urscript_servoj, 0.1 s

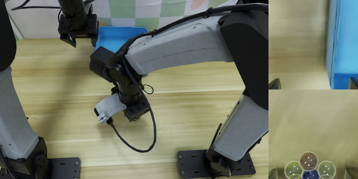R joints 53 99 54 -46 0 -66, 165 -10 17, 0 -1 -100, 87 50 -1, 57. L joints -16 108 88 -63 -2 -15, 368 128 109, 12 0 -99, -2 -100 0, 60. Camera -87 6 548, 53 -5 -85, -6 -100 2
servoj([0.9319, 1.7250, 0.9502, -0.8081, 0.0066, -1.1602]) # right
rq_move(108) # right
servoj([-0.2766, 1.8935, 1.5436, -1.1076, -0.0314, -0.2565]) # left
rq_move(100) # left

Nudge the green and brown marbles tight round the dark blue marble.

servoj([0.9327, 1.7255, 0.9508, -0.8090, 0.0025, -1.0011]) # right
servoj([-0.2712, 1.8660, 1.5539, -1.1166, -0.0418, -0.2670]) # left
rq_move(98) # left
